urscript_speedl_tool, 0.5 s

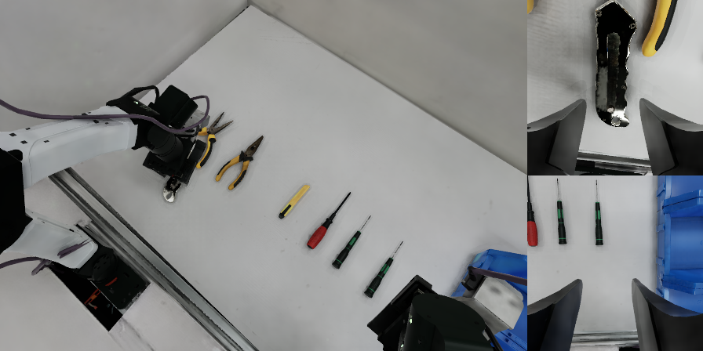R 206 532 -11, 44 75 50, 76 -1 -65, 52. L -213 732 296, 5 99 14, 91 1 -40, 57. Camera 759, -1 93 37, 100 1 0

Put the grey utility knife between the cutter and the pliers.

speedl(in_tool([0.000, 0.000, 0.000, 0.00, 0.00, 0.00]), a=5) # right
rq_move(105) # right
speedl(in_tool([-0.005, 0.000, 0.026, 0.00, 0.00, 0.00]), a=5) # left
rq_move(95) # left
